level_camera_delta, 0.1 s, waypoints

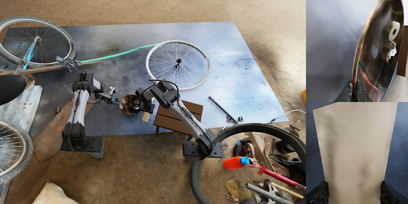R -18 1109 508, -1 100 -2, 96 0 -27, 53. L -236 1125 594, 80 60 -7, 57 -79 -22, 5. Camera 1179, 2 88 47, 100 -2 0

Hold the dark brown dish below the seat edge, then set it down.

R503522504501503499495 L492521467487501503495
